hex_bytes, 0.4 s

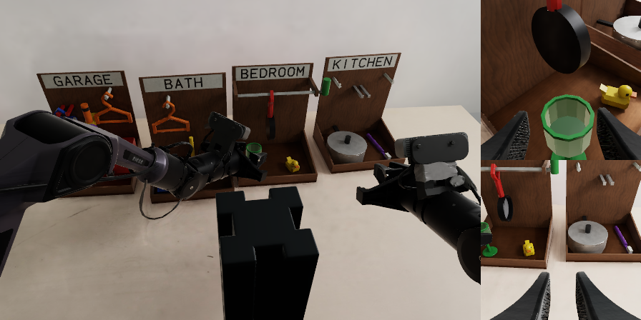R 237 391 427, -16 35 92, 99 0 16, 19. L 25 509 616, 59 34 73, 77 0 -63, 52. Camera 579, 0 65 76, 100 0 0

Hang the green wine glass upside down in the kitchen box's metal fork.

800800800800800800CE57FB8017FA8157F27EFC6E
